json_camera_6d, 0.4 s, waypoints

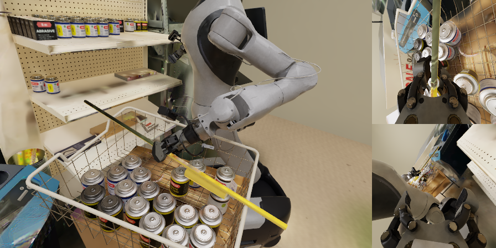R -68 -410 1269, -51 54 -67, -58 36 73, 115. L -90 99 676, -84 52 18, 35 26 90, 10. Camera 156, 7 -88 -46
{"right": {"position": [-0.068, -0.410, 1.269], "rotation": [-0.634, -0.762, -0.128, -0.583, 0.363, 0.727], "gripper": 0.115}, "left": {"position": [-0.090, 0.099, 0.676], "rotation": [-0.417, -0.817, 0.398, 0.353, 0.258, 0.899], "gripper": 0.010}}

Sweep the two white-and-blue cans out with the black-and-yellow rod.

{"right": {"position": [-0.074, -0.390, 1.273], "rotation": [-0.635, -0.762, -0.128, -0.583, 0.363, 0.727], "gripper": 0.115}, "left": {"position": [-0.093, 0.086, 0.670], "rotation": [-0.422, -0.815, 0.398, 0.352, 0.257, 0.900], "gripper": 0.000}}
